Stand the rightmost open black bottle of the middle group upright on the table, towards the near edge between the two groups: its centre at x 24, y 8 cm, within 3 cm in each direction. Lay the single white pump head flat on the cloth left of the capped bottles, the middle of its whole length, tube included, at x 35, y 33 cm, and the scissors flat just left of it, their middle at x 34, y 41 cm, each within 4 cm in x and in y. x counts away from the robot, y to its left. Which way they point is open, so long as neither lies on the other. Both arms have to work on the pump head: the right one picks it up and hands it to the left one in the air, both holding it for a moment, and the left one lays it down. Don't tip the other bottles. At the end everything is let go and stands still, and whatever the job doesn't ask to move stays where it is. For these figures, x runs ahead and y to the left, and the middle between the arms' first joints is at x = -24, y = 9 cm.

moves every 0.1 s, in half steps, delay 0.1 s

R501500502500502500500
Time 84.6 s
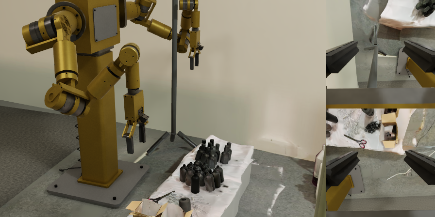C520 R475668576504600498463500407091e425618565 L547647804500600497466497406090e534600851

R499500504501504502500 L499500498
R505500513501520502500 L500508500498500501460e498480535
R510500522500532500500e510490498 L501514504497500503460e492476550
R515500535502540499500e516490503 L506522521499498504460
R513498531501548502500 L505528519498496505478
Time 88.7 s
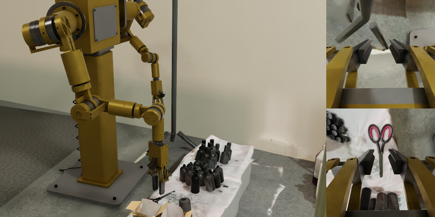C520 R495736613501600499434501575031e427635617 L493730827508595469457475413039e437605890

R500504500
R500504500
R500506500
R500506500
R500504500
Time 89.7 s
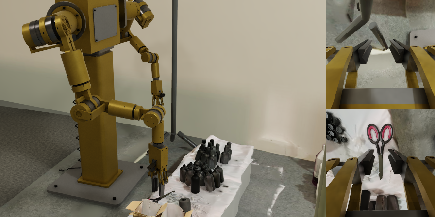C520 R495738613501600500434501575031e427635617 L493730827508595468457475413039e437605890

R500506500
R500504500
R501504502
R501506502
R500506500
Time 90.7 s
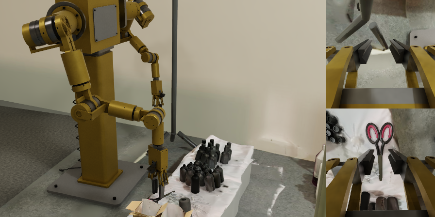C520 R495740613501600500434501575031e427635617 L493730827508595468457475413039e437605890

R500506500
R500504500
R500504500
R501506502
R501506502
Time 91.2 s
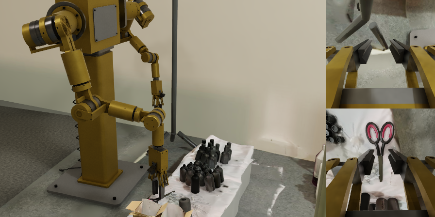C520 R495742613501600500434501575031e428635617 L493730827508595468457475413039e437605890

hold
R500502500
R500504500
R500506500
R500506500
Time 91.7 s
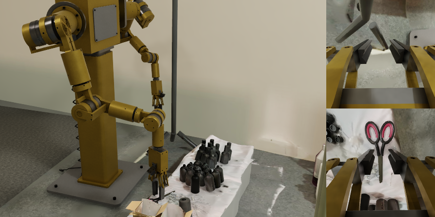C520 R495743613501600500434501575031e428635617 L493730827508595468457475413039e437605890

R500504500
R500504500
R500504500
R500506500
R500506500
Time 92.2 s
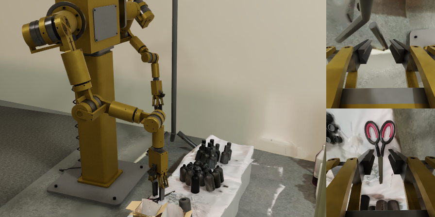C520 R495744613501600500434501575031e428635617 L493730827508595468457475413039e437605890

hold
R500504500
R500504500
R498504501
R500504500
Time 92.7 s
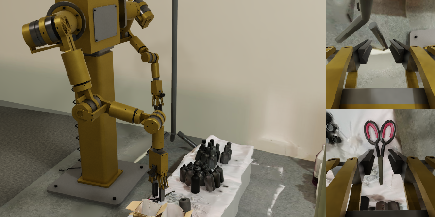C520 R495745613501600500434501575031e428635617 L493730827508595468457475413039e437605890

R500504500
R500504500
R500504500
R500504500
R499504503
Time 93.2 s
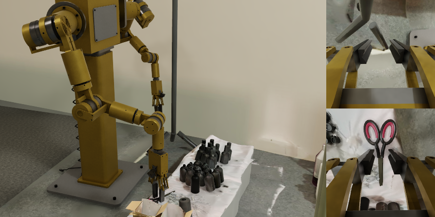C520 R495746613500600500434501575031e429635617 L493730827508595468457475413039e437605890

R500500500
R500500500
R500500500
R498498501
hold
R500496500
R499494498
R499496498500500500469
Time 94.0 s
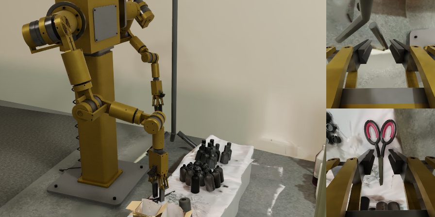C520 R495745613501600499434501575031e429635617 L493730827508595468457475413039e437605890

R500500500500500500469
R498500501500500500481
R500500500500500500491
R498502501500500500492
R498500501500500500491
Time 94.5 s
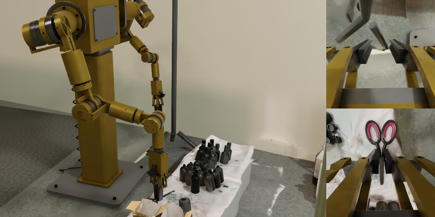C520 R495745613501600499434501575010e428635617 L493730827508595468457475413039e436606889

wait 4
R500492500 L498500490499502498500
R500486500 L499498479499502496500
R502460499 L498492437495506491500
R502436499 L500488400491508486500
R506422500 L506484375488510491500
R505416502 L515480365490512495500
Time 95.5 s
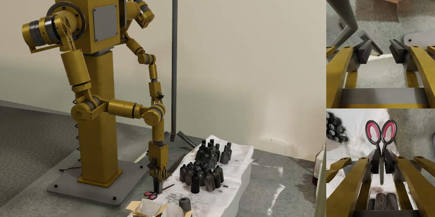C520 R494732614500600500434500575010e428635617 L492728808512592463450473418039e435613881

R517414524501488496492 L533474361492516496500
R527414545504478492492 L541472362495516498500
R539414573507470489491 L550466363497518497500
R547414596507462489491 L550462363497522497500
R553418606508458487492 L555454365500524494500
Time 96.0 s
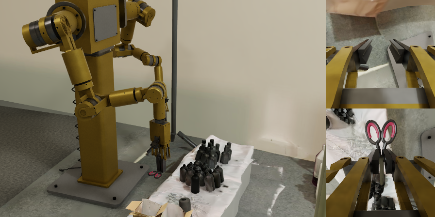C520 R500710628505600504419501559010e431633619 L501721774506591459436472428039e450631862

R557420609510456486492 L554448368503524490500
R554448608508456487492 L552440366503528486500
R554470608508456487492 L548436368505530483500
R548486610509456488492 L542432370508532480500
R550494609509456488492 L540428371511532477500
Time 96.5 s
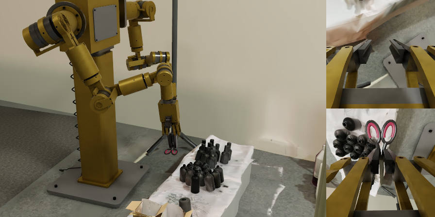C520 R515698657513598516403510520009e440626627 L511708743506593465417485446039e476640832

R548496610509456488492 L537426372510532475500
R548496608509456488492 L533422369509532473500
R540494592507464491492 L528424377511530471500
R532494576506472494492 L528422377510532469500
R520494548504482494492 L519440406508524476500
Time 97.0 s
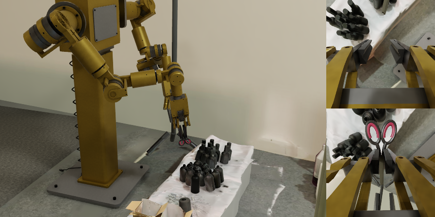C520 R526699683514595528403519484009e448617633 L519691712520594473405512472039e493633800

R511494524501492497492 L513454431505516483500e536452436
R503500508 L504476464503508490500e534468471
R501498504 L509488488
Re504498488 L508496497
Re504500488
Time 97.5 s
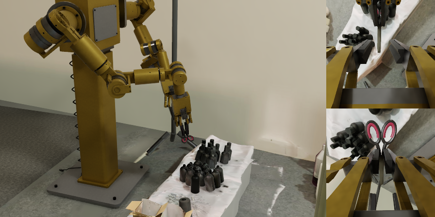C520 R527697687514594530404520480009e451614635 L520684702526593474404521479039e498625788

R504500494
hold
hold
hold
hold
hold
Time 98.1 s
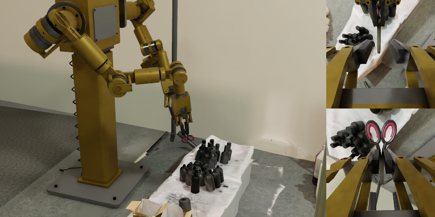C520 R528698687514595529404520480009e451614634 L520685702526593474404521479039e498625788

L502506499
L506514498
L514534493
L519548487e521494511
L517542494e524492508
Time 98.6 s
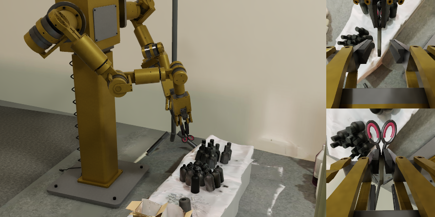C520 R528698686514595529404520480009e451614634 L521692700524593474404519480039e499625788

L521532499
L510516498500500500460
L502504499501500502460
L500500500500500500474
L500500500500500500491
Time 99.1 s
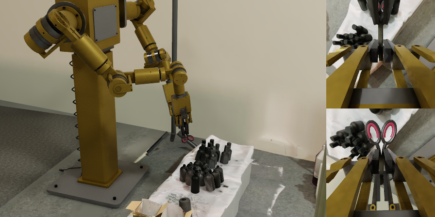C520 R527698686514595529404520480009e451614634 L524696700525593474404520480009e502624789

L498502501500500500491
L502500499500500500491
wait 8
R498500501500500500531
R498500501500500500531
R500500500500500500526
R500500500500500500508
hold
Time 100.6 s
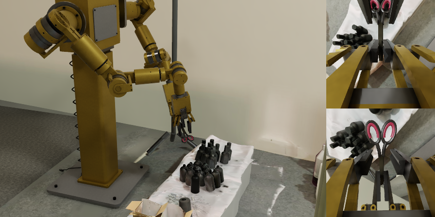C520 R527698686514595529404520480038e451614634 L524696700525593474404520480009e502624789

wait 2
R500498500
R500498500
R498486494
R497472491
R498468477
R498470465497502499500 L501500502e515494505
R501484434493506498500 L521508522495484498491e513506525
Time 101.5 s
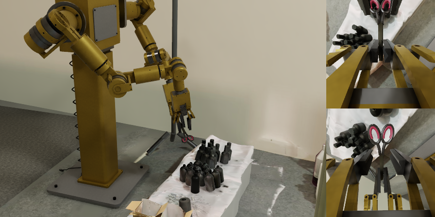C520 R527691682514595529404520481038e451615630 L523696700524594474404519480009e501626792

R502496410490508497500e495516444 L548514544491468493491
R502502387489510498511e491520435 L562528571488452491491
R503504367487510498511 L577534589484438491491
R501514368487512498508 L580544599482434492491
R501526368487512498500 L580550599481434494491
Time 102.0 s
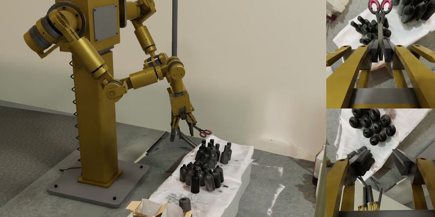C520 R527691653518597517403521487048e449619617 L543700717545586478428521434009e499631803

R500548370487510498500 L580558592482438496491
R499564368487510498500 L581566588482440498491
R495568374487512498500 L577578578484446502491e501504527
R494568379487512500500 L575584573484450504491e509498514
R493570409492508501500 L572590563488456502491
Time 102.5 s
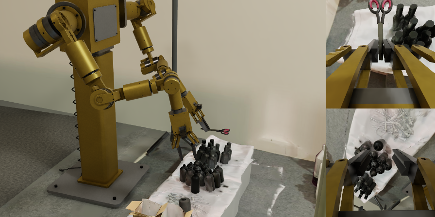C520 R528707619522597504403522495048e442624604 L567722742555583493480505402009e495635811

R494568436494506500500 L561600552491464503491
R493568469 L542592534492476503491
R495566491 L526580518496486501491
R496546499 L512552509498494501491
R495528504 L504522499
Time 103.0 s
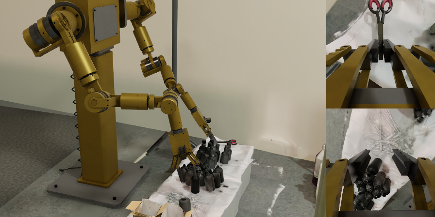C520 R528722611522598501402522496048e440625602 L576742750554584499497501400009e496634807

R499514503 L501508497
R498504501
L501498496
hold
hold
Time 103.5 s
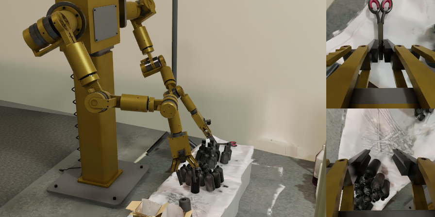C520 R527724612522598501402522496048e440626603 L576743749554584499496501400009e495634805

hold
L502502499
L503502501502498499491
hold
L499502496
hold
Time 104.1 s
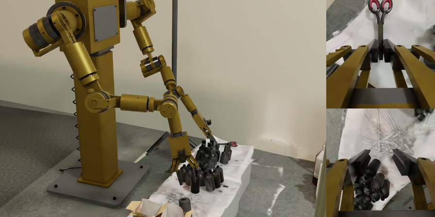C520 R527724612522598501402522496048e440626603 L576743749555584499497501400009e495634804

L500504500
L500504500
hold
L499504498
hold
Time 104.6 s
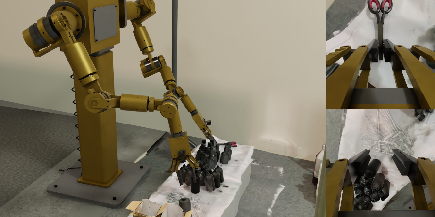C520 R527724612522598501402522496048e440626603 L576744749555584499497501400009e495633804

L500502500
L500504500
hold
hold
L500500500
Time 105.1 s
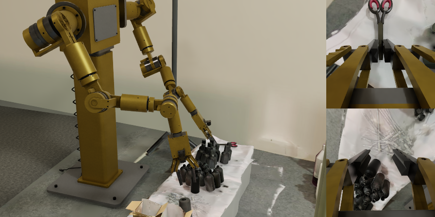C520 R527724612522598501402522496048e440626603 L576743748555584498497500400009e495633804

hold
hold
hold
hold
R502500499499494498500 L500500500502500499519
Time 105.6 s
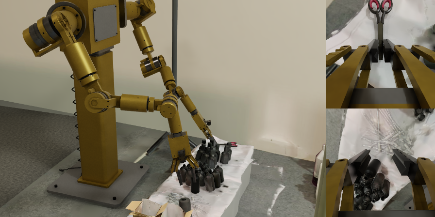C520 R527724612522598501402522496048e440626602 L576743748555584498497500400009e495634804

R505498496499490498500 L500500500502500499519
R510510492501486497471 L499500498500500500515
R519520489500480494471
R514536491499488496480 L498486501
R511546496 L496472499
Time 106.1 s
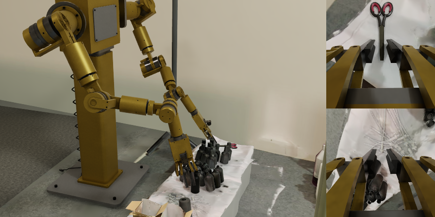C520 R530729609525597503405525483018e441625602 L576742749555584499497501400025e495634805

R511550500 L491444488497500499500
R511548507 L485424482496500499500
R506538506 L485434476494502500500
R509526507 L487450475
R506512504 L493474486
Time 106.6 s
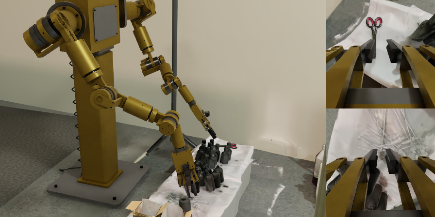C520 R533741610524597503405525483018e446621605 L573726744555583496496498400025e496635810

R502500506 L499492492498500501500
hold
hold
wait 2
R502500499
R502504499
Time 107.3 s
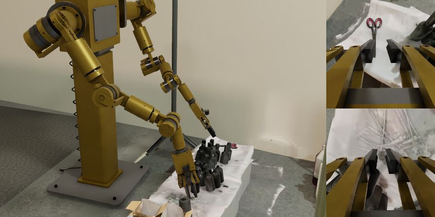C520 R533740610525597504405525483018e448620606 L572726744555583496496498400025e496635810

R503504501
hold
R503502501
R502504499
R503502501
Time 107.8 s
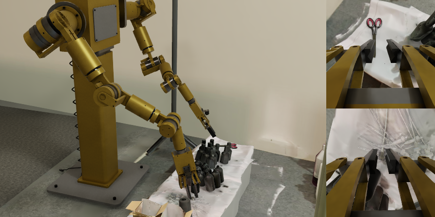C520 R534741610525597504405525483018e450618607 L572726744555583496496498400025e496635810

R503502501
R503504501
R500504500
R500504500
hold
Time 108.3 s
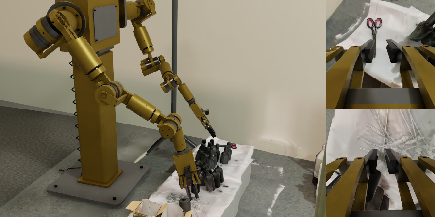C520 R534742610525597504405525483018e451617607 L572726744555583496496498400025e496635810

R501502502
R500504500
hold
R500502500
R500504500
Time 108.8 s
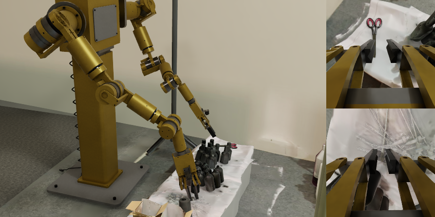C520 R534743610525597504405525483018e452616608 L572726744555583496496498400025e496635810

hold
R501502502
hold
R499502503
R500504500
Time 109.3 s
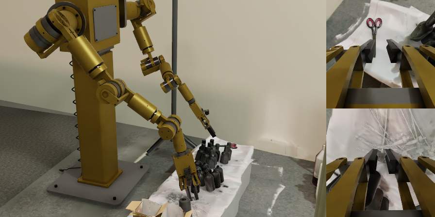C520 R534744610525597504405525483018e453614608 L572726744555583496496498400025e496635810

R500504500e513486502
R500500500
R500500500
hold
hold
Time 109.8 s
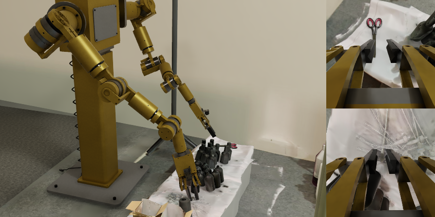C520 R534744611525597504405525483018e454613608 L572726744555583496496498400025e496635810

R500500500500500500494
R500500500500500500494
R498502501500500500495
R496502501
hold
hold
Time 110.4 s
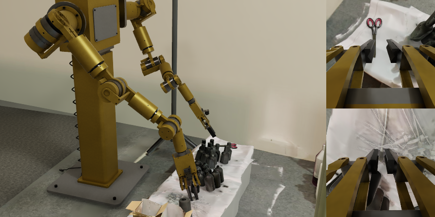C520 R534744611525597504405525483013e454613608 L572726744555583496496498400025e496635810

hold
hold
hold
R500502500
R500502500500500500487
R500500500500500500487
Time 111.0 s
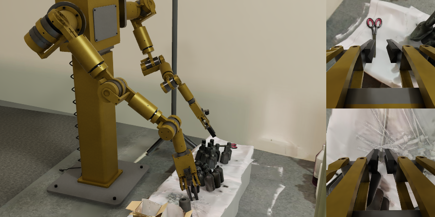C520 R534744611525597504405525483010e454614608 L572726744555583496496498400025e496635810

R496502499500500500491
R497500499500500500491
R497502499500500500491
hold
hold
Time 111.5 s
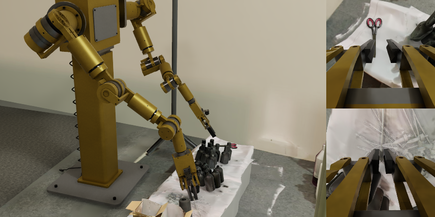C520 R534744611525597504405525483010e452615607 L572726744555583496496498400025e496635810

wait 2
R500492500 L496492495497500499500
R500486500 L495482491
R499458498 L485452465492502501500
R499432498 L478426440488504502500
R502416495 L474416416482508504500
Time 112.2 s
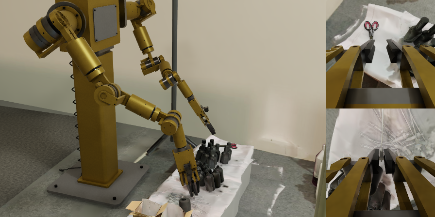C520 R534735612525597504404525484010e447619604 L570717738555583492495494400025e496635810

R501406497499496498491 L472412399479510506500
R506400523505486492491 L471420389477512506500
R507402544510478486491 L470428383475514507500
R506404576514464480491 L467438380474518510500
R508404597518456474491 L464444377474520510500
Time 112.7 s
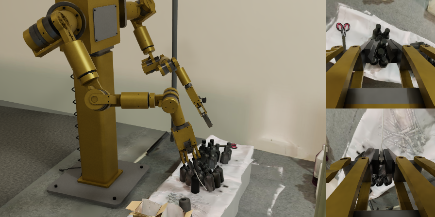C520 R536708623532593517412536470010e439624595 L561698709546583467484472405025e498632804

R506420604522454473491 L462450382474520510500
R505436609524452472491 L458456383476522511500e526480478
R504464611525452474491 L467468408482516509500e525480482
R504490611523454475491e499512532 L480472433485512505500
R505500613523456477491e513508548 L487486464492508503500
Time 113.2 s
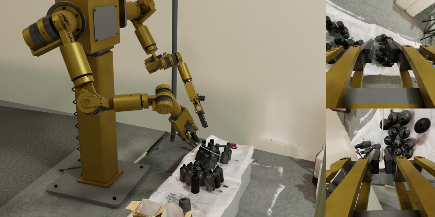C520 R538693653539576552448565445010e436626594 L551687681531577444472451418025e502629799

R506498621527454475491 L497496491
R504500600522462479491
R505496585518470485491
R505496554512482491491
R506492530508494497491
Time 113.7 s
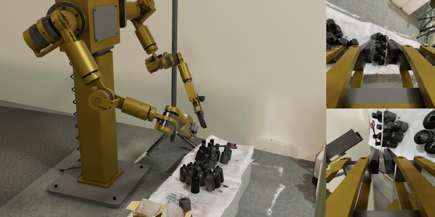C520 R538694677529559576479581445010e444623605 L550687680530577443471450418025e503628798

R504496511
R501498504 Le508496505
Le508496505
hold
hold
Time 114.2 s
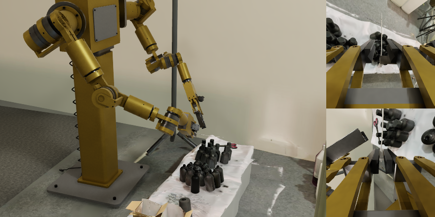C520 R539694678528558577481582446010e446621606 L549687679530577443471450418025e503628798

hold
hold
hold
hold
L502506495
L505512490
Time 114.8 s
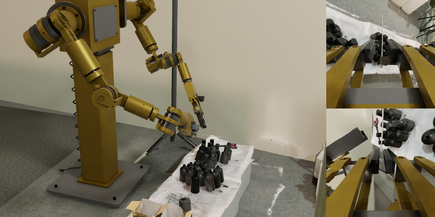C520 R539693678529558577481582446010e446621606 L550687679530576443471450418025e504627797

L509526478
L513538466
L513534472
L509524478
L504512488501500502474e512488491
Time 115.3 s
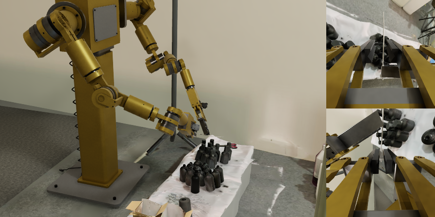C520 R539693678529558577481582446010e446621606 L554695673530577443471450418025e504625793

L499502496501500502474e515492501
L504496501499502498485
hold
hold
hold
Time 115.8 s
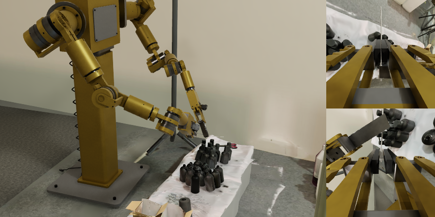C520 R539693678529557577481582446010e446621606 L552695672529577443470450418001e505624792

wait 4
R500500500500500500521
R500500500500500500521
R500500500500500500517
R500500500500500500505
hold
hold
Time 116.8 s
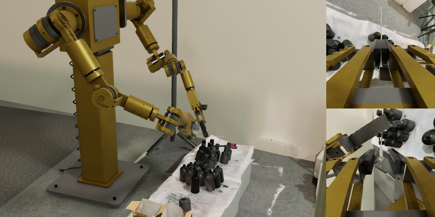C520 R539693678529557577481582446029e446621605 L553695672529577443470450418001e505624792

hold
R499500498
R499500498
R495492487
R492484477
R492484465495496498500 L503502503
R489484457490494497500 L506500506502498499499
R490490444476488492500 L530502536513496500499
R491500435466480487500 L552502560521496499499e541472502
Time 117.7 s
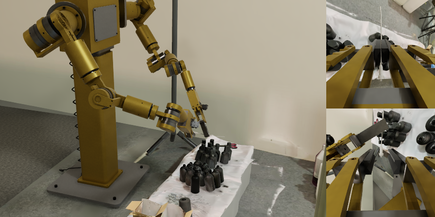C520 R535689668525565572488576436029e445620599 L556696677530580448472455415001e509621791

R493500428458474483511 L578504580525494499499e552460498
R495498421453474483511 L594510596532496499499
R495506421453472481508 L596516601533496503499
R494516419453472481500 L591520599534496505499
R491526422453472481500 L584532602530498502499
